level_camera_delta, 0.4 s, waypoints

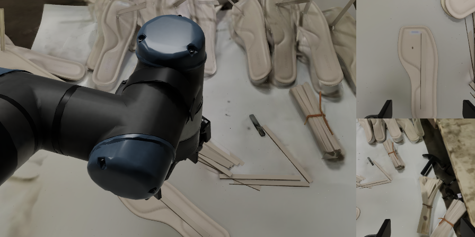R 358 349 149, 11 88 46, 97 0 -24, 88. L -9 621 322, 0 100 0, 68 0 73, 88. Camera 765, 0 81 58, 100 0 0

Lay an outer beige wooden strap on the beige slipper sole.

L501498500500500500501
